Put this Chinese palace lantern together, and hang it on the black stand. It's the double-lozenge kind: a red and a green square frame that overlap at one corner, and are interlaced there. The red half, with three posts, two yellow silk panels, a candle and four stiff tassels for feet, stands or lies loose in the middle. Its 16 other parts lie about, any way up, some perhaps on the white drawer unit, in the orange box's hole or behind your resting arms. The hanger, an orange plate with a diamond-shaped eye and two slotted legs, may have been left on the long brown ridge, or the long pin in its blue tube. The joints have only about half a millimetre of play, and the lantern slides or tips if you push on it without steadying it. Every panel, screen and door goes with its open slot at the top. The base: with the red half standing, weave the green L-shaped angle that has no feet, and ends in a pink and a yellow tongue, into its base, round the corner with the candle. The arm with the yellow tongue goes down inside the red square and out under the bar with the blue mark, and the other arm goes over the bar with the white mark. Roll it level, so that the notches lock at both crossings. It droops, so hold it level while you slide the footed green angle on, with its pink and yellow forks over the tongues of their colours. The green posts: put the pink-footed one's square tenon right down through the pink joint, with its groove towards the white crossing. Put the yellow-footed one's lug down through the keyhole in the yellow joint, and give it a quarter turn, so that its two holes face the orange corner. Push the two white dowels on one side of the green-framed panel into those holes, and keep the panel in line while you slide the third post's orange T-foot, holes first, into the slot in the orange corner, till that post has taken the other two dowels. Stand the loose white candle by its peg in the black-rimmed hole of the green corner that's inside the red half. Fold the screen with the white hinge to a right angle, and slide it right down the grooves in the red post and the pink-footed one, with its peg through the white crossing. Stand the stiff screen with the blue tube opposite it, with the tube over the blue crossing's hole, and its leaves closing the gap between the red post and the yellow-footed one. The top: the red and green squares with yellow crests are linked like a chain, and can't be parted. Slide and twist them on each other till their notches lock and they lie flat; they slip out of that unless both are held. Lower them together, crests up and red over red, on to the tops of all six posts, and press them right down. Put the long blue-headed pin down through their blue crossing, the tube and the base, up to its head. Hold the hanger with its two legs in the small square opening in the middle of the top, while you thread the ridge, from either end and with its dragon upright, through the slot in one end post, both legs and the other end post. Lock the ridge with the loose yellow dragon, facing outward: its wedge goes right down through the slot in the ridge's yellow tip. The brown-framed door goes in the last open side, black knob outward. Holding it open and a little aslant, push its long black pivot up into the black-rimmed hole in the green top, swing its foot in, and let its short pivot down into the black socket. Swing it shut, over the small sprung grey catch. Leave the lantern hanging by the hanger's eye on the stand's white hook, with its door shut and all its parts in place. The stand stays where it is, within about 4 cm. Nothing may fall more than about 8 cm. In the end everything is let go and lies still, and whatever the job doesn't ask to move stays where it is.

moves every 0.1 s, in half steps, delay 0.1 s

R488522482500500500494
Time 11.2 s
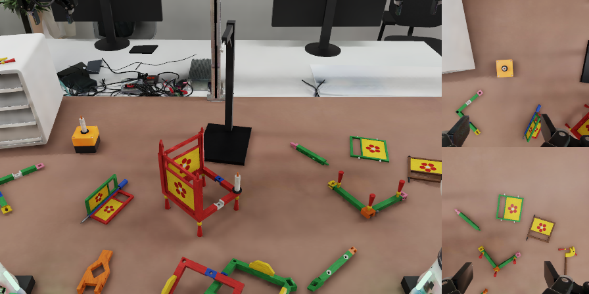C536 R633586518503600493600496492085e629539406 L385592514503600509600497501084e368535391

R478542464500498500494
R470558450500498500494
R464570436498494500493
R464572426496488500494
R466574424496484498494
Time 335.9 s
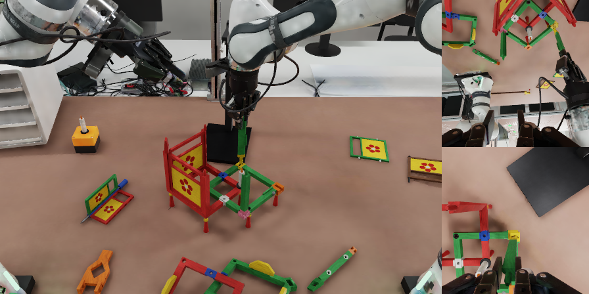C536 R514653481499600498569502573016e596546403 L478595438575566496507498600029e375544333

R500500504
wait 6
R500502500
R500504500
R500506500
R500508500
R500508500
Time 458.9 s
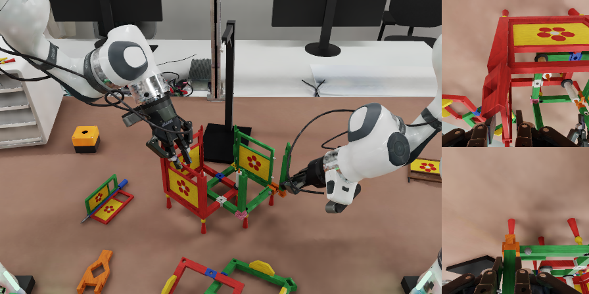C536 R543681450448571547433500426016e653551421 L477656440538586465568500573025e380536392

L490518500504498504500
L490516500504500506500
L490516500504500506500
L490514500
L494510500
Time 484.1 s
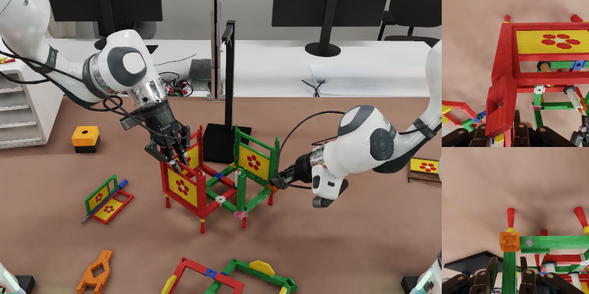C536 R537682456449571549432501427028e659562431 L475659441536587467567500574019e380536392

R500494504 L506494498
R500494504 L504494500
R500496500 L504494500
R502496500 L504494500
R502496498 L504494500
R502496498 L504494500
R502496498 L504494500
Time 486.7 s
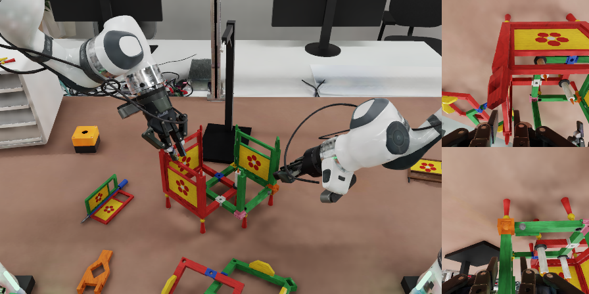C536 R539671451445568548433498426028e667559422 L473650444537585463568502574019e380536389

R530436486500502490500e497428392 L410410506512512506500
R524434488498502490500e491430390 L400424501514512504500
R522436490498502490500 L396440499514510504500
R520448492498504488500 L400456495512508504500
R514448492496506490500 L396472491512508504500
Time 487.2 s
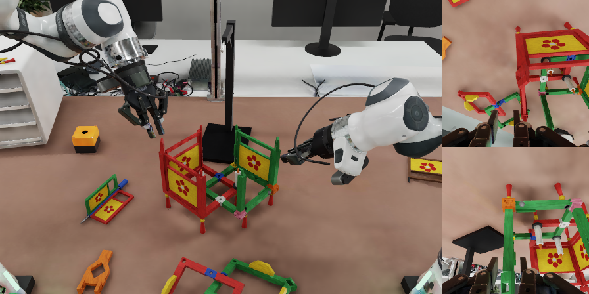C536 R542654450445568549433499426028e672551404 L459635446533587463573501568019e380534374

R508446492492508492500 L390482487510508506500
R504442492490508494500e490470416 L384486487510508506500
R500448494486514496500e490476428 L378490487512508508500
R500456494484520496500 L374494487512510510500
R498468494480524498500 L370496487512510512500
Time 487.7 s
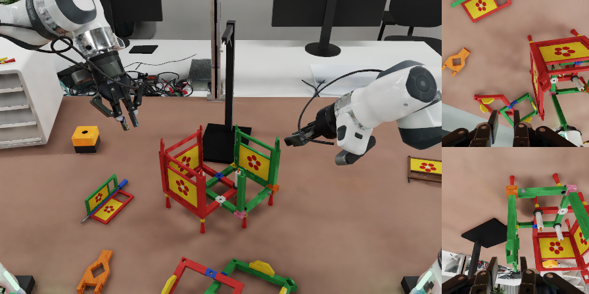C536 R543641450450571550428499430028e674547389 L444630445533587463576499565019e380535365

R496470492478528498500 L370500485512510512500
R496466494478530498500 L370504483512510510500
R494458496478530500500 L370506483510508510500
R490452498478530502500 L370508481510508510500
R486450496476530502500 L370510479510508510500
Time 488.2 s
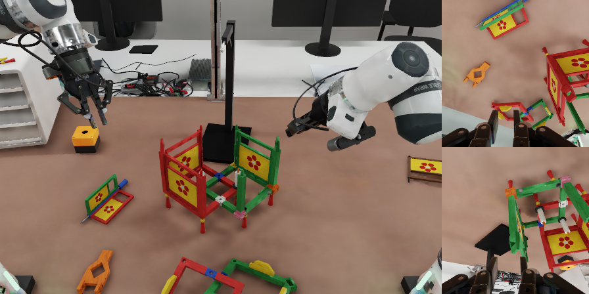C536 R544635450460577550417493445028e674546384 L425628444530588463579498561019e379536358

R484450492476530502500 L372510479510510510500
R480452490476528500500 L374514477510510512500
R478452490476528500500 L374514475510510512500
R478454490476530500500 L376516475508508510500
R476454490474532502500 L376516475508508510505
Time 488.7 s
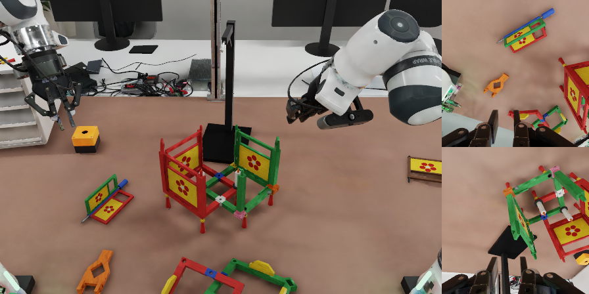C536 R544627451469582547408488462028e675547385 L406629443527589464582498557019e379537354

R474456488474532502500 L376518473508508510505
R472458488474532502500 L378518473508510510500
R470458490474534500500 L380520471508510510500
R468460490474534498500 L380522471506510510500
R464462490474534498500 L382522471506508510500
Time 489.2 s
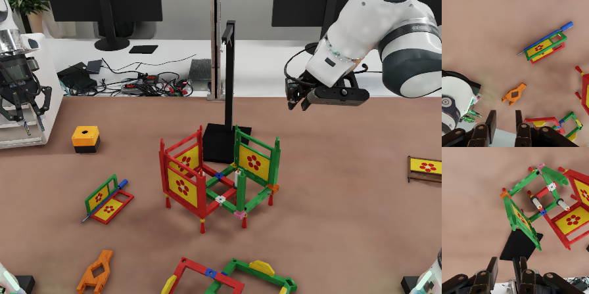C536 R544618451476588542403482481028e674547387 L387632441524590465585498553024e378537352

R462464492476534496500 L382524471506508510500
R460466492476534496500 L382526473508510510500
R458466492476534496500 L384528475508510510500
R458466490476534496500 L384532477510510510500
R456464490474534496500 L386534477508510510500
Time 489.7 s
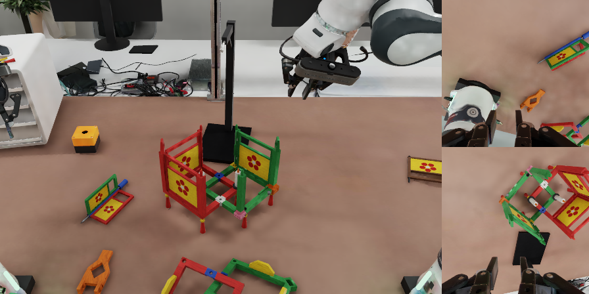C536 R543610452482592534402481502028e668544389 L368635438522591465586498550024e378537352

R456464490474534496500 L386536477508510510500
R456464490476534496500 L388538479508510510500
R456464490476534496500 L388540481506512508500
R454466490476534496500 L388542481506512508500
R454466490474534496500 L388546481504512508500
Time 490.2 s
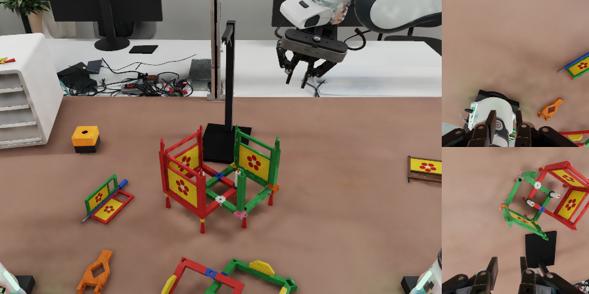C536 R542603452488596525404482523028e661540389 L350639435520593468588498547024e377536353

R454466490474536496500 L390548481502510508500
R452466490474534496500 L390550481502510508500
R450468490476534496500 L392550481500510508500
R450468490476534496500 L392552481500508506500
R450468488476534496500 L394552481500508506500
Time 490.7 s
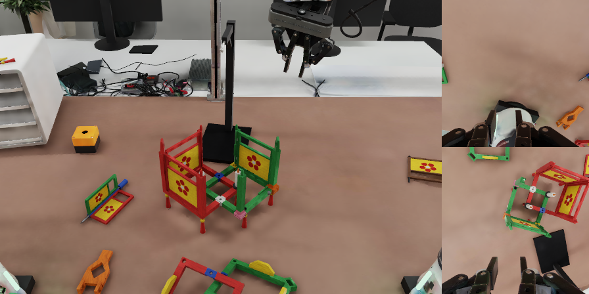C536 R540597453492599514410487543028e652537389 L333646432518593469590498544024e373535358

R450468488476534498500 L394552481500508506500
R448466488476534498500 L392552483500506506500
R448466488476534498500e406484496 L392550483500506506500
R448466488476534496500e404486495 L392550485498506506500
R448468490476534496500 L394552485498508506500
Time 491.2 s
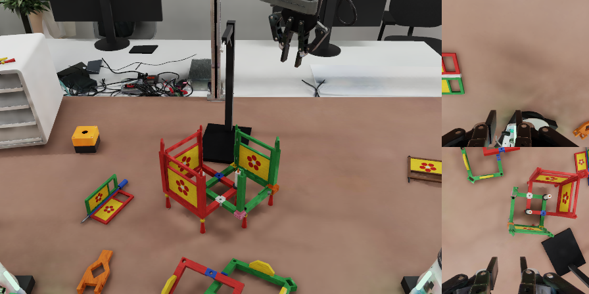C536 R538591453493600502421494560028e644535390 L317655428518594470590497544024e368534366

R450470492478534496500 L394554485498508506500
R450472494478534496500 L398560483498508506500
R450472494478534496500 L400564481498508506500
R450472492478534496500 L402566479496508506500
R450472494480534496500 L408570480496508506500
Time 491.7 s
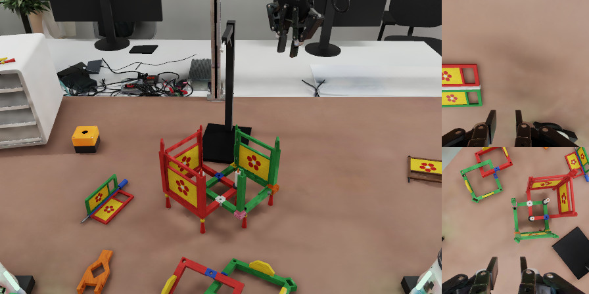C536 R535585453493599490434503575028e635534390 L302665425518594470590497544024e359534376

R448472492480534494500 L410574478496508506500
R448474492480534494500 L414578478498508506500
R448474492480532496500 L428584474498508506500
R446476494480532496500 L440590472498508506500
R446476492480532496500 L450592472498510506500
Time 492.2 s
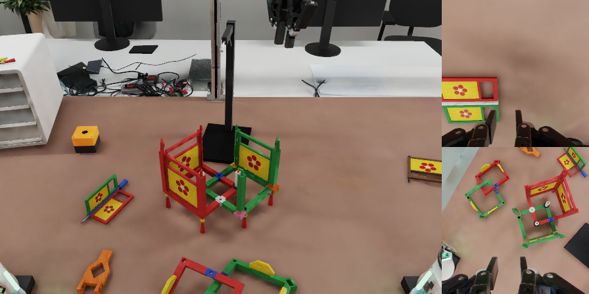C536 R533581453490597478449514585028e626534390 L290678421518594470589498545024e348536387

R446476492478538496500 L462566480498510504500
R442474492474542496500 L472538486498510504500
R440474490472544494500 L478514494498510504500
R440476492472544494500 L480498500500508506500
R440478494474546494500 L482494500500508506500
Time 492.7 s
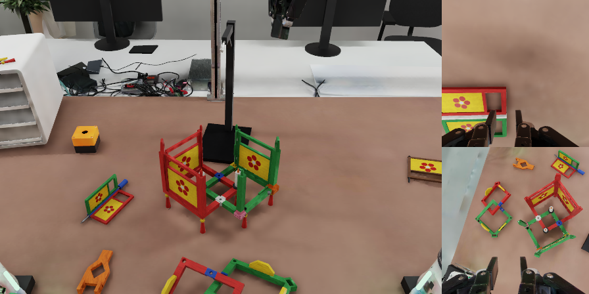C536 R530576453483592465471529591028e619535391 L286689418518593469589498545024e342540394

R438482492474546494500 L484496498500508506500
R438484488472546494500 L488496498500508506500
R440486486470544496500 L494498498500504504500
R430492482472542496500
R420500476474540496500
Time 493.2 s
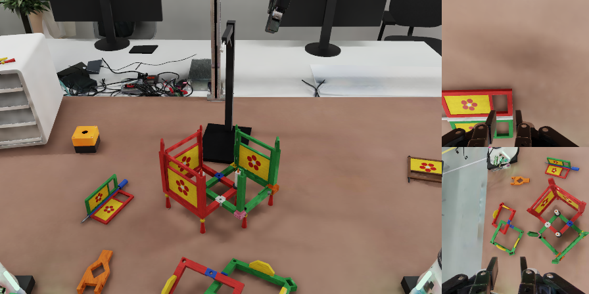C536 R525573453473586456497545589028e614536392 L284688418515594468591500542024e342540394

R418518468482528496500
R422532466488516498500 L504498498
R428540464492508498500 L504498498
R434536462494504500500 L504498500
R438530464 L504498500
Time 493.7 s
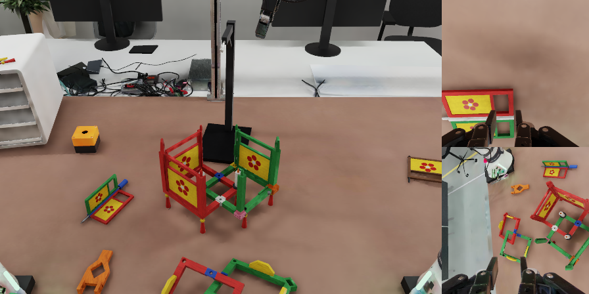C536 R519576451469583453510552585028e612536392 L284688418514594468591500541024e342540394

R444524466 L506498500
R448520466 L506498500
R450518466 L504498500
R452516466
R452516466
